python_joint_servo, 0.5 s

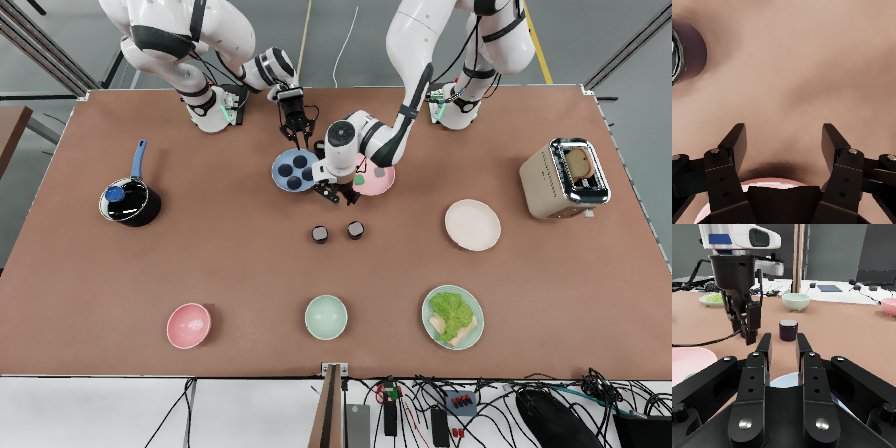R joints 23 39 64 -152 -119 67 158, 246 -106 161, 97 24 -9, 24 -97 0, 26. L joints -70 34 19 -107 -14 138 -7, 411 34 67, 2 1 -100, -59 -81 -2, 62. Camera 822 24 940, -33 -1 -94, 0 100 -1
right.servo_j([0.399, 0.681, 1.115, -2.660, -2.079, 1.175, 2.753])
right.gripper.move(0.026)
left.servo_j([-1.217, 0.601, 0.337, -1.860, -0.249, 2.416, -0.116])
left.gripper.move(0.062)

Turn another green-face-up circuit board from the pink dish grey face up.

right.servo_j([0.349, 0.735, 1.150, -2.686, -2.100, 1.108, 2.757])
left.servo_j([-1.218, 0.327, 0.228, -2.356, -0.166, 2.715, 0.361])
